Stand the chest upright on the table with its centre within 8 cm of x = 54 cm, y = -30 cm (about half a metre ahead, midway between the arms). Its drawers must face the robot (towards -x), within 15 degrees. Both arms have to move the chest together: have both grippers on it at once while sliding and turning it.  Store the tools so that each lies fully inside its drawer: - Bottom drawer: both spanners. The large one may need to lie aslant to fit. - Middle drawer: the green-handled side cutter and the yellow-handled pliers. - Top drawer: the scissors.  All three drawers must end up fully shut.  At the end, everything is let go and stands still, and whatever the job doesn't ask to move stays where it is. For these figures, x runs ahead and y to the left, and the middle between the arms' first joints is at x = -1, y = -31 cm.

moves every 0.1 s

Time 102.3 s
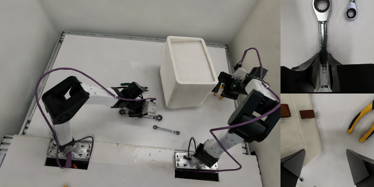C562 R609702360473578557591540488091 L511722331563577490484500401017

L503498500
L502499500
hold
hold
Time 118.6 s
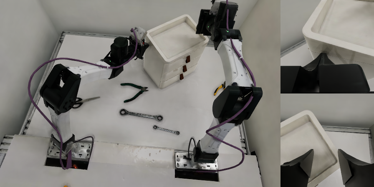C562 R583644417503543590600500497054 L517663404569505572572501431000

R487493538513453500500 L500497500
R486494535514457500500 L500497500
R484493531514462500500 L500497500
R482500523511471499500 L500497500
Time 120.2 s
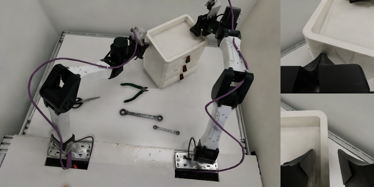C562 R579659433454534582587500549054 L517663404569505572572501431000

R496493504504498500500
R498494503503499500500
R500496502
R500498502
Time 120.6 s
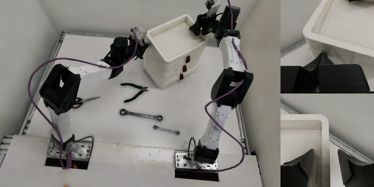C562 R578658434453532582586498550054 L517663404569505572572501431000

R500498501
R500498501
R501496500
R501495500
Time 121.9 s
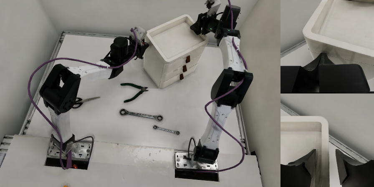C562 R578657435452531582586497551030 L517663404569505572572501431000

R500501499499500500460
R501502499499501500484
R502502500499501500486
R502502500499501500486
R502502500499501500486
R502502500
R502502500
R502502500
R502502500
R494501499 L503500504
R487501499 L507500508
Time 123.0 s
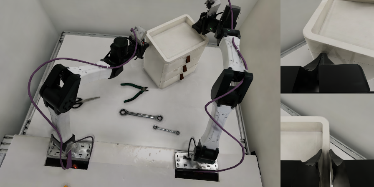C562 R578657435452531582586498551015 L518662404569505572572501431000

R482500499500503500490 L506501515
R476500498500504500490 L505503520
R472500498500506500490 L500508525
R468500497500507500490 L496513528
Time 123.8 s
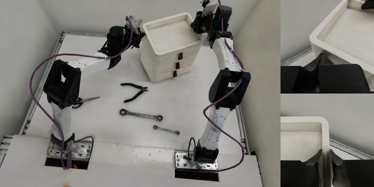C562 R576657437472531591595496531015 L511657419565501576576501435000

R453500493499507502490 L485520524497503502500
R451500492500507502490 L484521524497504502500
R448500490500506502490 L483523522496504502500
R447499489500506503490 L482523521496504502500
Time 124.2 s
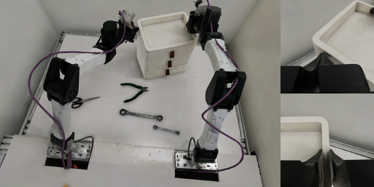C562 R571657437482531593598496520015 L505656426564500577577502436000

R445500488499505503490 L482525519496504502500
R445499488499505503490 L482525517495504503500
R444500487499505503490 L482526516495504502500
R443499485499505503490 L482525514495504502500
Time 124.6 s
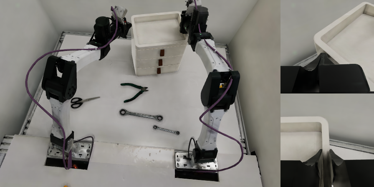C562 R562657437493531595600496508015 L494656433561500579579502439000

R442499484499504503490 L481526513495504502500
R441499484500503503490 L481527512495504502500
R441499484500502503490 L480527511495505502500
R440499484500502503490 L480527510495506502500
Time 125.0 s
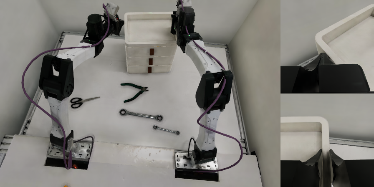C562 R552657435503531595600496498015 L485656437559499580580502441000

R440499485500501503490 L481527509495507502500
R440499486500501503490 L481527509495507502500
R444499489 L484528507494508502500
R449499491501498502490 L488528505494509502500
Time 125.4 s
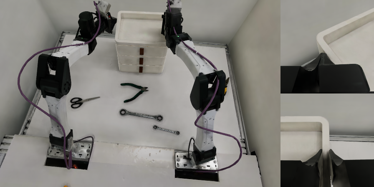C562 R544657433509532594600497492015 L477655441559499580580503441000

R461499494501497502490 L494528502494509502500
R472499496501496502490 L499528500494509502500
R482499498501495502490 L501529499494508501500
R488499500501494501490 L501529499493507501500
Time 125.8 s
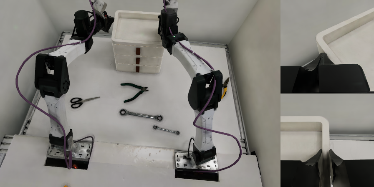C562 R540657433511532594599497490015 L473655441562499578578503438000

R490499500501494501490 L500529500493506501500
R493499501501494501490 L499529501493505501500
R492499501501494501490 L499529501493504502500
R492499501501494501490 L499529502493503502500
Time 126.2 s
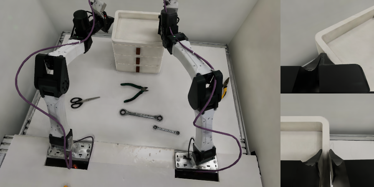C562 R540657433510532594599498490015 L473655441564499577577503436000

R492499500501495501490 L499529502493503501500
R492500500501495501490 L499529502493503501500
R492500500501495501490 L499529502493503501500
R492500500501495501490 L499528502494502501500
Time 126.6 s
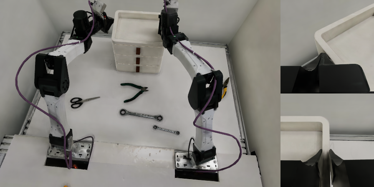C562 R540657433509532594600498491015 L473657441566500575575502434000

R492500500501496501490 L499523502495501501500
R492500500501496501490 L499514501497500501500
R492500499501496501490 L499504500
R493500499501496501490
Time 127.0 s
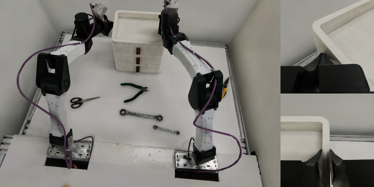C562 R540657433508531595600498492015 L473663441566504575575500433000

R493500499500497501490
R494500498 L500498500
R494500497 L500498500
R494500497 L500498500
R494500497 L500498499
R494500497
R495500497
R495500497
R495500497
R495500497
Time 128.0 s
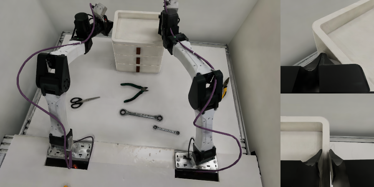C562 R539657434507530595600498493015 L473663441566504575575500434000

R496500497
R496500497 L501498499
R496500497 L501496499
R497500498 L501496499
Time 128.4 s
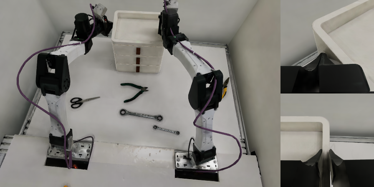C562 R539657434507530595600498493015 L472663441566505575575500434000

R497500498 L502495499
R497500498 L502495499
R497500498 L501495499
R498500498 L501495499
R498500498 L502496499
R498500499 L502496499
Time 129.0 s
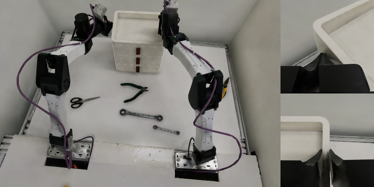C562 R539657433507531595600498494015 L472664441565505575576501434000

R498500499 L502496499
R498500499 L502496499
R498500499 L501496499
L502496499
L502496499
L501496499
L501496499
L501496499
L501496499
R499500499500500500540 L488499495500501501500
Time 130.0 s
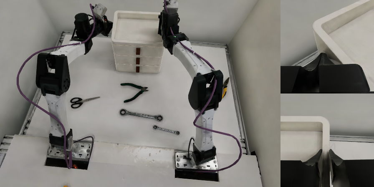C562 R539657433506531595600498494016 L472663441565505575576501434000

R499500499500500500540 L475501490500502502500
R500499500501500500536 L465508477499505504500
R516493507504506498500 L458517467498506507500
R521475500507507498500 L456529454497507510539
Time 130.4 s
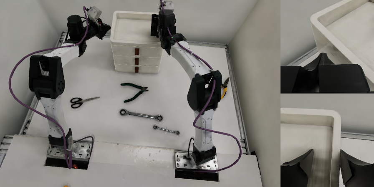C562 R533659431499535594600500501054 L466663433570506571571502430003

R522458491509507498500 L459536444497508513539
R518445478511507498500 L464540437497510515532
R514434468514508499500 L466541434496511516500
R505437460515508500500 L467544433495511516500
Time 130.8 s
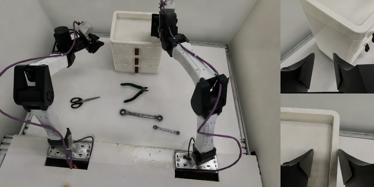C562 R531651422497533594600500503055 L455669414575515564563512423039

R497447456515508501500 L465550431494511516500
R491472458514510501487 L466554428493511516500
R492494462512513502487 L466557426492511516500
R493516468511515502491 L468557424491512516500
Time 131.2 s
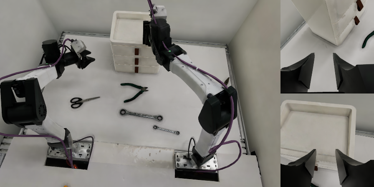C562 R517647404491528595600501510043 L445678394578526557553523418039

R494526471511515503500 L469557422491512515500
R495528474513516504500 L471558418491512514500
R496524476514516506500 L473559413490513513500
R498516485515517506500 L478558416488513511500
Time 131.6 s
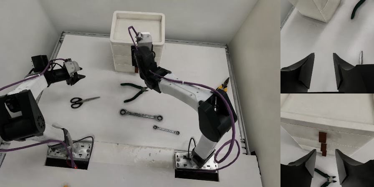C562 R506666389490530595599499511042 L433688375576539552541533415039

R500511493515516506500 L484556421486513509500
R506504507514516505500 L494552433484511505500
R511509517511516502500 L499549442482510503500
R516511524508515499500 L502543458481507500500
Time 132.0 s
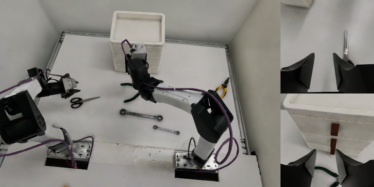C562 R499669385489522597599502510042 L429698361576548543529535411039

R520513526505514497500 L503539468481504499500
R522507523505513497500 L503532474482501497500
R523499522506513498500 L503525477484499497500
R523495521506513498500 L502520479485499496500
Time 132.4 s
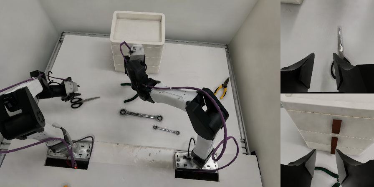C562 R498672386490523597599501510042 L429702359576551539525533409039

R524496521506513498500 L502519480485499496500
R524497521506513498500 L501518481486499496500
R524497521506513498500 L502518481485498495500
R521496518505512498500 L502516482487499495500
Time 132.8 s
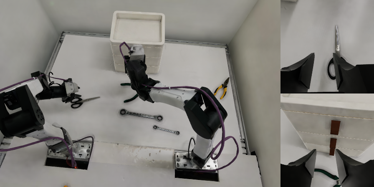C562 R500673388493521597600500507042 L429705357577553537525528407039

R519493514504511499500 L502510485490499496500
R513490508504508500500 L502505489493499497500
R507491503503505501500 L503501493496500498500
R502496500 L503500496
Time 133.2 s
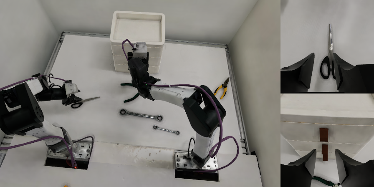C562 R504671391501518598600499499042 L429706354578553534527521406039

L502500498
R499501498
R498501498
R498501498 L500500502
R498502498 L500499502
R498502498 L499499502
R498502498 L499500502
R498502498 L499500502
R498502498
R498502498
R498502498 L500499502
R498501499 L500499502
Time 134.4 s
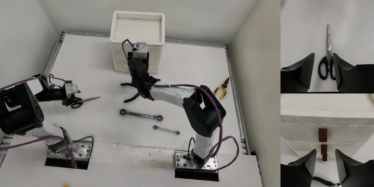C562 R505671391502517598600499498042 L429707353578553533527519405039

L499499502
L499499502
hold
hold
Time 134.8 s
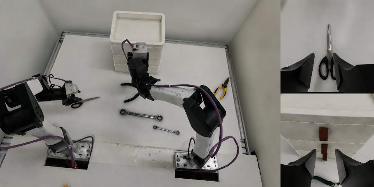C562 R505672391502518598600498499042 L429707354578553533526519406039

hold
R498500512 L503509502497499501500
R497501524 L505519502493499501500
R496502530501499501500 L507528502490498501500
R500508531 L509535500486498501500
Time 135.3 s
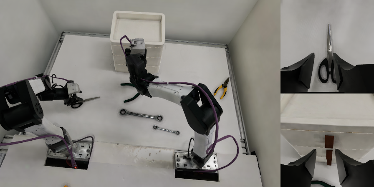C562 R502669396499516599600501500042 L430711355578554531527515405039

R506513524 L506532499487498502500
R505509518 L503526500490498503500
R504505512 L501520500492498503500
R503504508 L501516500493498503500
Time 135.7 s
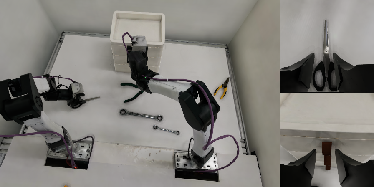C562 R503670400500517599600502500042 L432718355577558527528507404039

R504506506 L501515498493499502500
R505508506499501497500 L501514497494499502500
R504507505499501497500 L501513497494499502500
R503504504 L501511498495500502500
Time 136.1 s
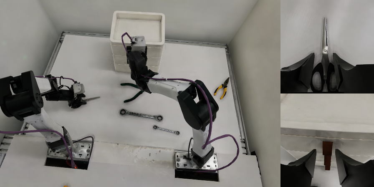C562 R503672401500518598600500501042 L432721355577559525529504404039

R503501502500501499460 L501508498496500502500
R502499501500500500460 L501507498496500502500
R500498500500500500472 L501507498497501502500
R500498500500500501483 L501507497497501503500
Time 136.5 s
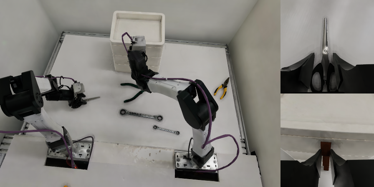C562 R503672401500518598600499500018 L432721355577559525530502404039

R500498500500500501483 L501507497497501503500
R500498499500500501483 L501507497497501503500
R500498500 L500507496497501503500
L500507496497501503500
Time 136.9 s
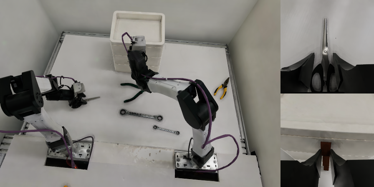C562 R503672401500518598600499500018 L432721355577559525529502404039

R500499491 L500507496497501503500
R499499483 L500507496497501503500
R500499471 L500507496497501503500
R501500461 L499507496498501503500
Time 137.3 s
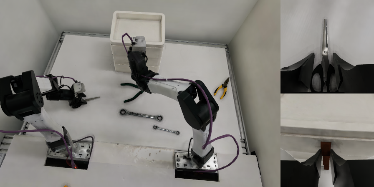C562 R503672400500518598600499500018 L432721355577559525529502404039

R501500451 L499507496498501503461
R501500449 L499507496498501503461
R501500449 L498506497499501503475
R501500448 L497504497499501503486
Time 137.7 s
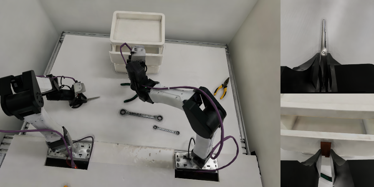C562 R502672388500518598600499500018 L433721355577559524529500404015

R501500448 L493485496505501503486
R501500448 L489466494512501502486
R501500450 L492446494516501501490
R502499452 L498431493518501499490
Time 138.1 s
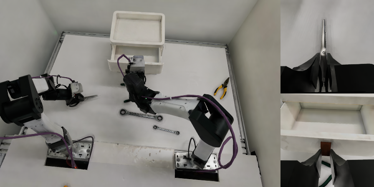C562 R501672373500518598600499500018 L429714355575560529529511405015

R502499461 L516424490513503496490
R503499468 L530421489508504492490
R503499479 L541417490503505490490
R503499484 L549415489500505488490
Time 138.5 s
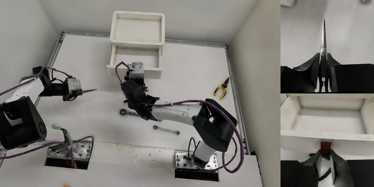C562 R501672367500518598600499500018 L434697354575557532524521405015

R504499488 L552415487496504487490
R504499489 L551416485494502487490
R503499489 L550417485493502487490
R504499489 L550419485493501488490
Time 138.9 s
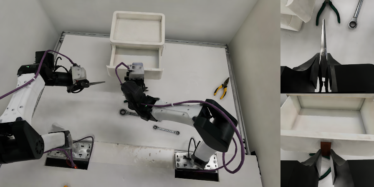C562 R501672365500518598600499500018 L450671352581553526518519404015

R503499490 L550425493493501488490
R503499495 L551432501493502489490
R502499499 L551444518493501490490
R502499501 L551455535493501491490
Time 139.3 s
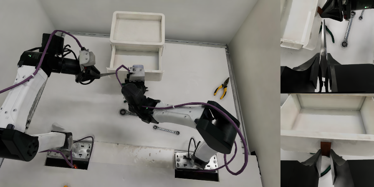C562 R501672363500518598600499500018 L466652352586548517513512402015

R502499501 L551465550495500492490
R502499501 L551467558497500492490
R502499501 L552465560500501492490
R502499501 L552463559502502492490
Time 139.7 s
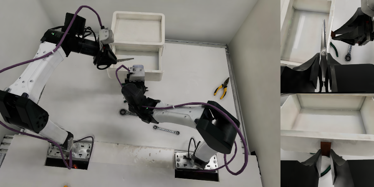C562 R501672363500518598600499500018 L484647369589545510510503401015

R502499501 L548470553502502493490
R502499501 L542478545502502495490
R502499501 L532494533501502497490
L525505524501501499490
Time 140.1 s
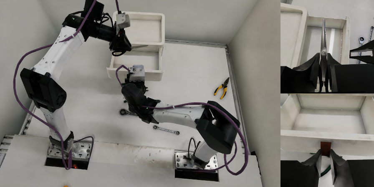C562 R501672363500518598600499500018 L497647383590543506507501400015

L516514514501501501490
L513514512503501502490
L509506511505501500490
L507501510506501500490
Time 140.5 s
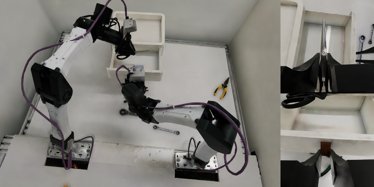C562 R501672363500518598600499500018 L501656385588547503506495400015

L504493508507500498490
L503489507508500498490
L503486505508501497490
L502487504507501498490
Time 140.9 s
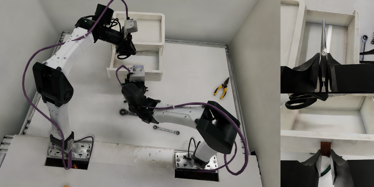C562 R501672363500518598600499500018 L502657386588547504506497400015

L502487502506501498490
L502487502506501498490
L502488502505501498490
L501488502505501498490
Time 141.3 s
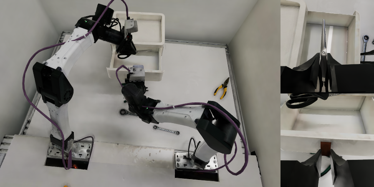C562 R501672363500518598600499500018 L502656387588547504506499400015

L501489501504500498490
L500490500503500498490
L500491499
L499492498
